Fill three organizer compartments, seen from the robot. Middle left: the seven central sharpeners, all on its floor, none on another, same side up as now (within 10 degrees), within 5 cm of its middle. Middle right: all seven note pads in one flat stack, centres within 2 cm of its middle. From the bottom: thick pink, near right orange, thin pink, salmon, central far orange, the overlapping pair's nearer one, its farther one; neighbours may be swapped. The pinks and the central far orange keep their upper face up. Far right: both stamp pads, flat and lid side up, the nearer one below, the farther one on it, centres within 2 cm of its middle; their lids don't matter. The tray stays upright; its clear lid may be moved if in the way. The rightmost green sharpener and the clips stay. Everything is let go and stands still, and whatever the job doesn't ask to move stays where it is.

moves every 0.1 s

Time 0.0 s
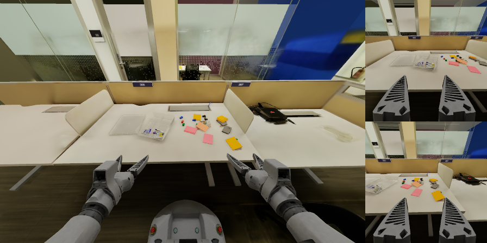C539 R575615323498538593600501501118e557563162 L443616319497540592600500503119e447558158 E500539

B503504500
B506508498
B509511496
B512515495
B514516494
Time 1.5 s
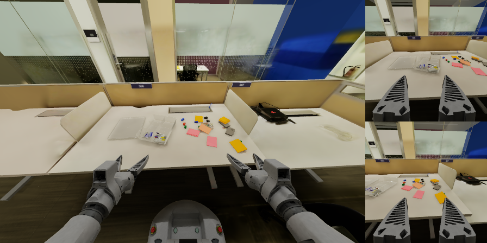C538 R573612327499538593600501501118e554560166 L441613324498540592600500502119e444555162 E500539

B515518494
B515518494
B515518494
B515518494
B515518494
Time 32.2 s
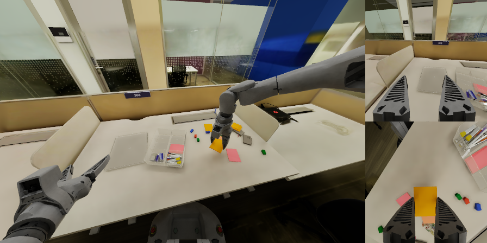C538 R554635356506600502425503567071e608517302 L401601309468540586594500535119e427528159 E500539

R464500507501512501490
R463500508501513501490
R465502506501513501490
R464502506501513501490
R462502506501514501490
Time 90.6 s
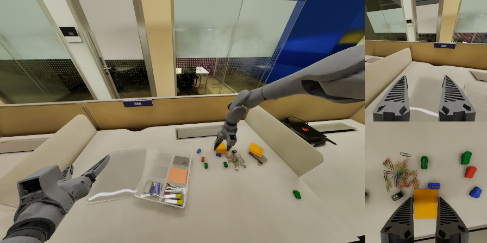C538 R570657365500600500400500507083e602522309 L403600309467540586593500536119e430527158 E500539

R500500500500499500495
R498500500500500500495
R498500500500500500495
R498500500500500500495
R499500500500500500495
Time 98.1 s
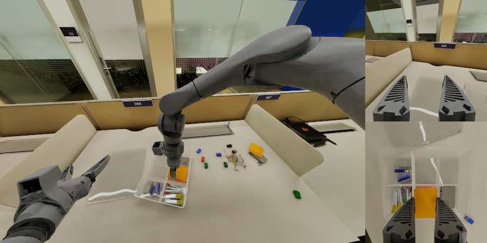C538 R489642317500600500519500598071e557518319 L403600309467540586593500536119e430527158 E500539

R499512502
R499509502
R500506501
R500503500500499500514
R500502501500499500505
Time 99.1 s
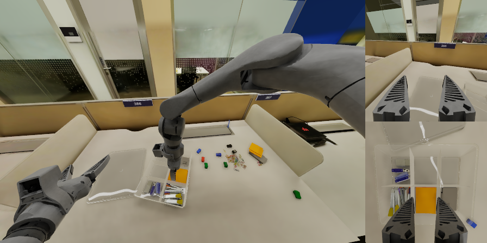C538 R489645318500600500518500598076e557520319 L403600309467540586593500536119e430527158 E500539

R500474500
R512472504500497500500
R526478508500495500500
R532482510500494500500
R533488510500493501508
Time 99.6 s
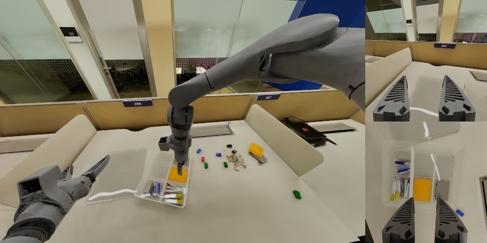C538 R499635322500600500510500599077e566514319 L403600309467540586593500536119e430527158 E500539

R535495510500493501508e534487495
R536498508499494500506e532486494
R534496510500494500508
R534497510500494501507
R535498508499494501500
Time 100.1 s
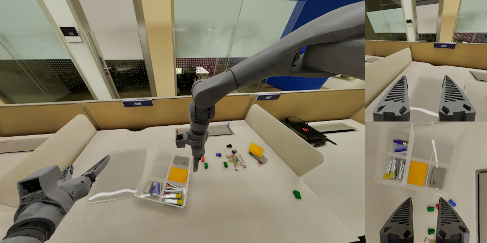C538 R517635327500600500498500600088e582510316 L403600309467540586593500536119e430527158 E500539

R534498508499494501507
R534498509500494501507
R533497508500494501505
R532497508499494501500
R532497510500494501500
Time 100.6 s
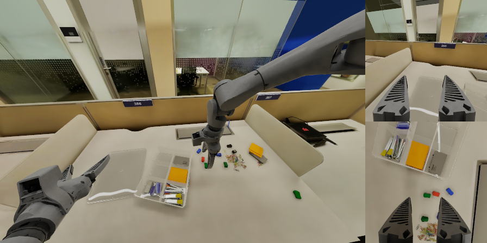C538 R535635333500600500486500599094e597507309 L403600309467540586593500536119e430527158 E500539

R531496510500494501500
R531496509500493501500
R531496510500493501500
R531496510500493501500
R531496511500494501500
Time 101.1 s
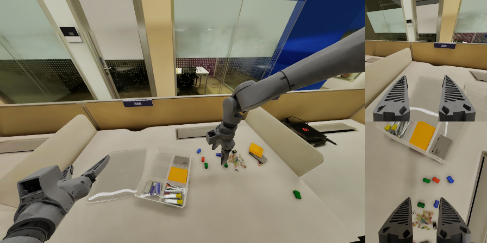C538 R553635337501600499474501597094e609503300 L403600309467540586593500536119e430527158 E500539

R531496513500494501500e523502479
R531496513500494501500e522504479
R532498510500494501500
R532498511500494501500
R532497512500494502500
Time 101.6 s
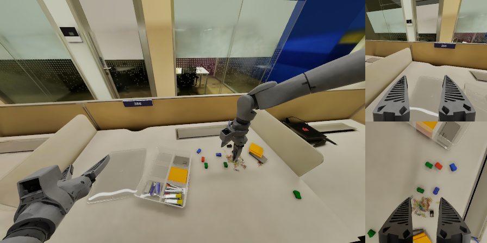C538 R570635343501600499463501593094e618504291 L403600309467540586593500536119e430527158 E500539

R533497512500494501500
R533497512501493501500
R532497512501493501500e516517482
R532497512500494501500e516522482
R532500510499495502500
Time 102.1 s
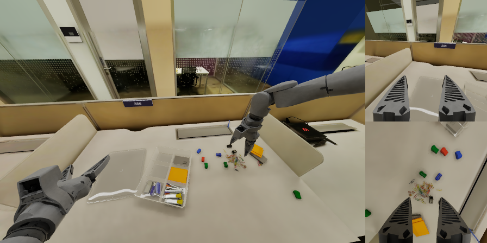C538 R588634350501600500452500588094e625509284 L403600309467540586593500536119e430527158 E500539

R533501509499494501500
R534501509500493500500
R535501508500493500500e507517492
R535501508499494501500e506519494
R534502507499494502500
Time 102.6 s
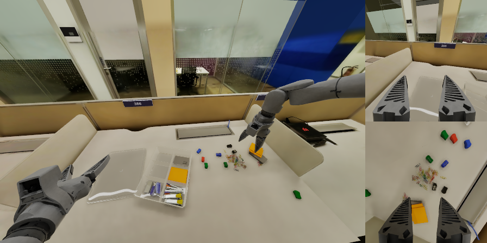C538 R603634355500600500442500582094e627515281 L403600309467540586593500536119e430527158 E500539

R535502508499493501500
R533501510500493500500
R533502511500493500500
R529503510500494501500
R525504508500495500500
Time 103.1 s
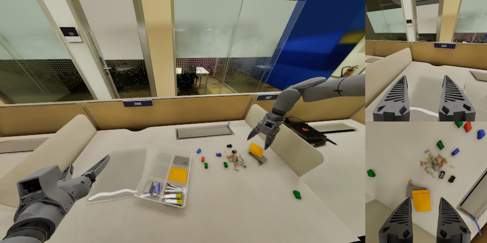C538 R622635360500600500433500574094e625520285 L403600309467540586593500536119e430527158 E500539

R520504505500495500500
R510502504500497501500
R507505503500498501500
R505507503500497501500
R506507502
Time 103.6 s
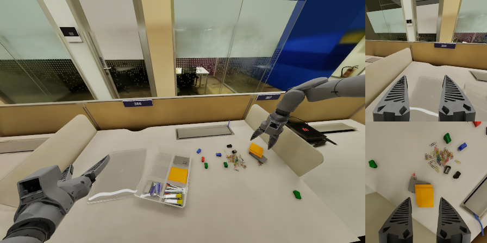C538 R629637362500600500429500571094e623523288 L403600309467540586593500536119e430527158 E500539

R504506502500498500500
R503505502
R501504502
R502503502500498501500
R502503503
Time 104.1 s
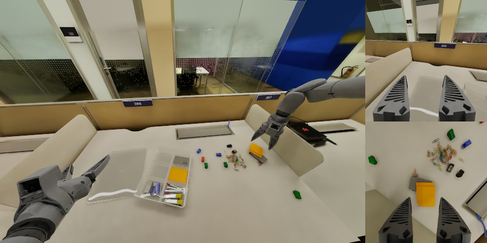C538 R631639363500600499428501569094e622525290 L403600309467540586593500536119e430527158 E500539

R502504502
R500503501
R498501501
R497500501
R497500502
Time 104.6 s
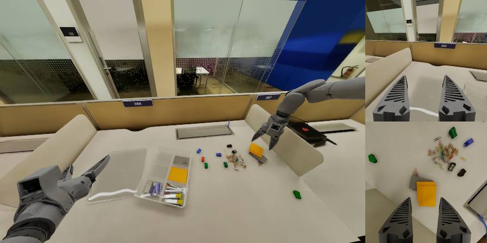C538 R632640363500600499428501569094e621527292 L403600309467540586593500536119e430527158 E500539

R497499502
hold
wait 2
R499512503500499500500
R498525505
R500531500
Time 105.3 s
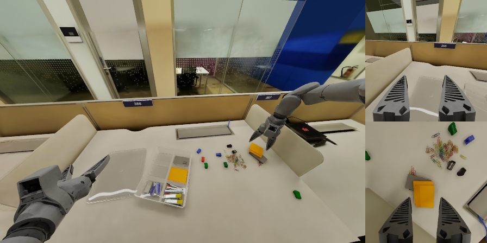C538 R631645365499600500427499568094e619530294 L403600309467540586593500536119e430527158 E500539

R501530497
R502521497
R502513497
R501507498
R501504499
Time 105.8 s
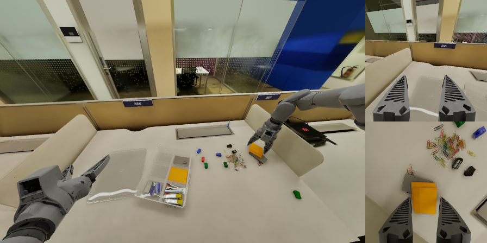C538 R631653364500600499427500568094e618535295 L403600309467540586593500536119e430527158 E500539

R501503500
R501502500
hold
hold
R501500499500500500467
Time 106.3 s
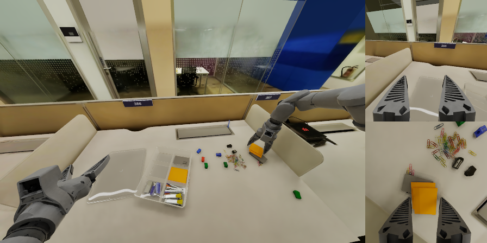C538 R631653364500600499427500568086e617536296 L403600309467540586593500536119e430527158 E500539

R501500499500500500467
R501500500500500500483
R500500500500500500490
R500500500500500500490
R500500500500500500490
R500489500
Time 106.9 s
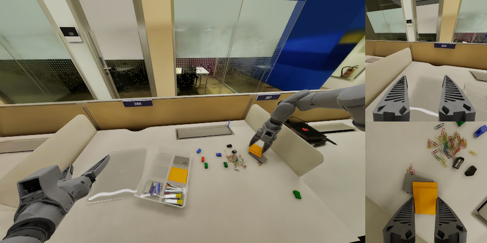C538 R631653364500600499427500568072e618534295 L403600309467540586593500536119e430527158 E500539

R499478500
R487465496500504499490
R474458492501509499490
R465464493502509499490e520473470
R465475494502508499490e514486476
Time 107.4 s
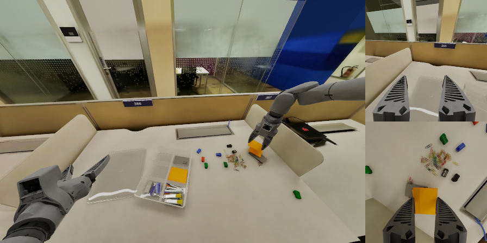C538 R621639361502600499433502574072e625523286 L403600309467540586593500536119e430527158 E500539

R467484490501507500490
R467489489500507500490
R466492488500508499490
R466494487500508499490
R465495487500507499490
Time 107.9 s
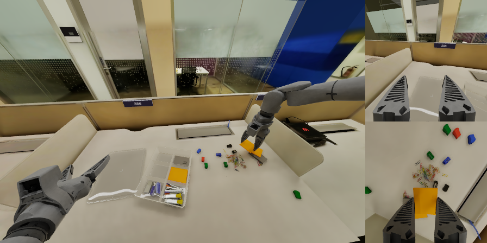C538 R604635356504600500443502582071e627519282 L403600309467540586593500536119e430527158 E500539

R465497486499507499490
R465498485499507499490
R466498486499507498490
R465498487500507498490e492486512
R465499487500506499490e490487514
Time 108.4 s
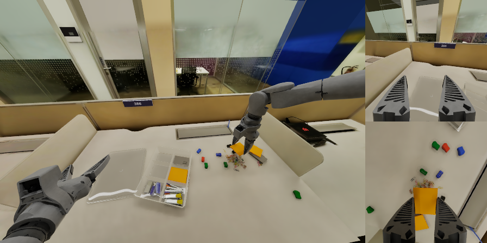C538 R586634349505600499454503589071e625515285 L403600309467540586593500536119e430527158 E500539

R466499487500506499490
R465499488500507498490
R465501486500506498490
R466503485499506498490
R466503484499507498490
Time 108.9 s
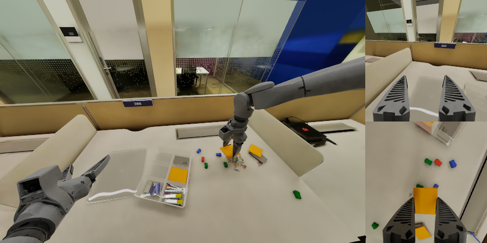C538 R569633344507600499465503593071e618512294 L403600309467540586593500536119e430527158 E500539

R467503484499507498490
R467503483499506498490
R467503484499506498490
R468504483499506498490
R468504483500506498490e477516521
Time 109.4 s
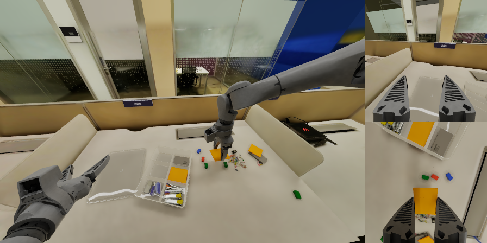C538 R551633339509600499476503597071e607515305 L403600309467540586593500536119e430527158 E500539

R467504482500506498490e474518521
R469505481499507498490
R469505482499507498490
R468505484499507498490
R468505483498506498490e461513518
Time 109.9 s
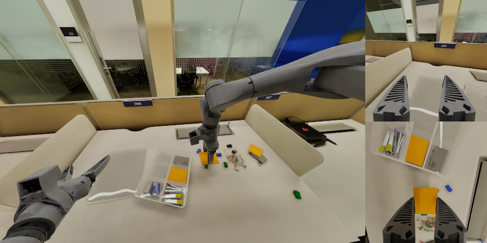C538 R534633332511599498488503599071e592523314 L403600309467540586593500536119e430527158 E500539

R468505483499506497490e457495516
R466501489501506498490
R465498494502506498490
R465499491501506498490e457490507
R465499491502506498490e456489504
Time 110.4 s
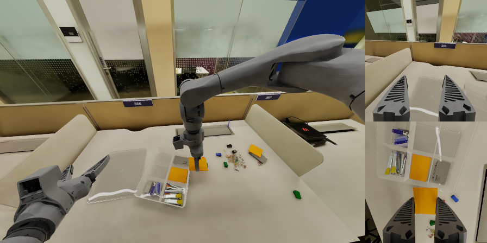C538 R517634324513599496500504600071e571521319 L403600309467540586593500536119e430527158 E500539

R465499492502506498490
R465500493502506498490
R466501492501506499490
R469501492501506499490e461477493
R478501495501504499490e468474492
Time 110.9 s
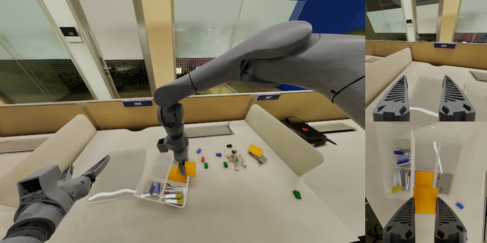C538 R501635319516599496511502599071e553516318 L403600309467540586593500536119e430527158 E500539

R480500498502503499490
R484503496501503499490
R487505497
R490505498501502500490e485492494
R493505497500503500490e486491494
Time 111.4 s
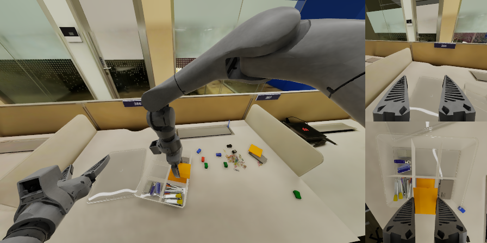C538 R495637318516599497514500599071e544512316 L403600309467540586593500536119e430527158 E500539

R492502498
R494502498500502499490
R495502497
R496502498
R497503498500502500490
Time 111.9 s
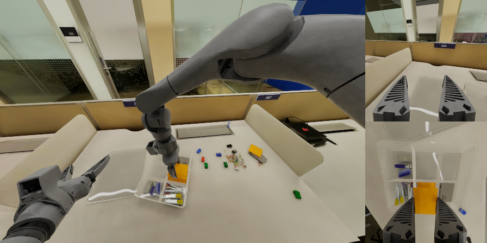C538 R491637317516599497516500599071e539511314 L403600309467540586593500536119e430527158 E500539

R499503498
R499502499
hold
hold
hold
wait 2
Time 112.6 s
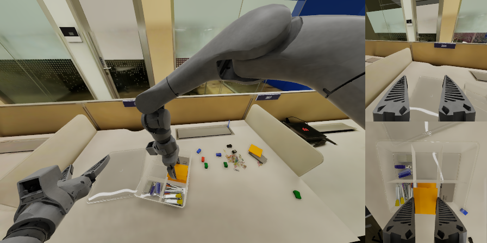C538 R491638317516599497518500598071e539512314 L403600309467540586593500536119e430527158 E500539

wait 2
R501505501
R501509503500501499490
R501511503
R501510501
R501510500
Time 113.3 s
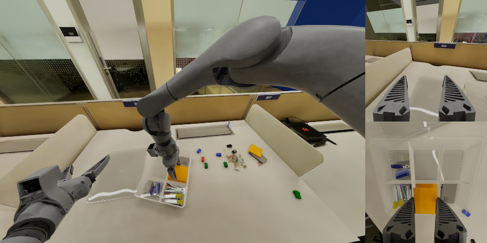C538 R491642317517598496519500598071e538515314 L403600309467540586593500536119e430527158 E500539

R500511501
R500509501
R500506502
R500502502500500500514
R500501501500500500505
